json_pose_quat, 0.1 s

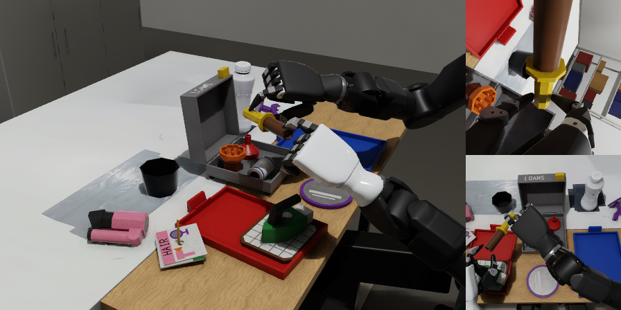R 475 123 189, 72 51 -47, 21 48 85, 18, tips 21 72 204, 16 113 201, 3 68 134, -20 76 137, -43 84 138. L 368 177 191, 90 -43 -4, 28 49 83, 39, tips 6 85 185, 10 144 182, 20 97 133, 42 104 129, 65 111 125. Camera 57 906 578, 45 -76 -48, -86 -51 1
{"right": {"position": [0.475, 0.123, 0.189], "rotation": [0.298, 0.287, 0.808, 0.419], "gripper": 0.018, "thumb": [0.021, 0.072, 0.204], "index": [0.016, 0.113, 0.201], "middle": [0.003, 0.068, 0.134], "ring": [-0.020, 0.076, 0.137], "little": [-0.043, 0.084, 0.138]}, "left": {"position": [0.368, 0.177, 0.191], "rotation": [0.669, 0.471, 0.547, 0.179], "gripper": 0.039, "thumb": [0.006, 0.085, 0.185], "index": [0.010, 0.144, 0.182], "middle": [0.020, 0.097, 0.133], "ring": [0.042, 0.104, 0.129], "little": [0.065, 0.111, 0.125]}}

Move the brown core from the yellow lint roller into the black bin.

{"right": {"rotation": [0.297, 0.288, 0.808, 0.419], "gripper": 0.008, "index": [0.016, 0.114, 0.201]}, "left": {"position": [0.386, 0.168, 0.192], "rotation": [0.665, 0.474, 0.550, 0.178], "gripper": 0.044, "index": [0.010, 0.143, 0.182]}}
